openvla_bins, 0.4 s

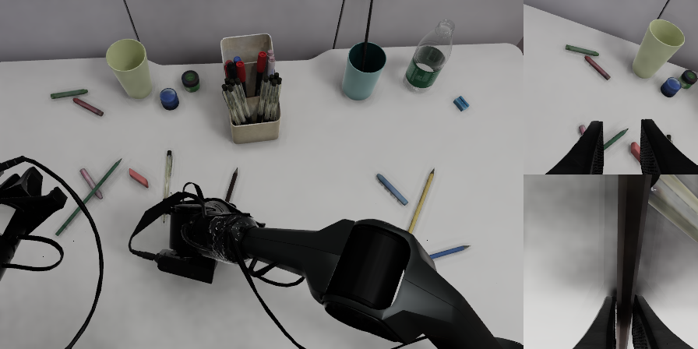R -69 70 862, 9 -2 100, -97 -23 9, 8. L -317 9 656, -3 -62 79, 93 -31 -21, 21. Camera 838, 0 -39 -92

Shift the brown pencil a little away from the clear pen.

127 124 122 130 124 128 0 128 128 128 128 128 128 53
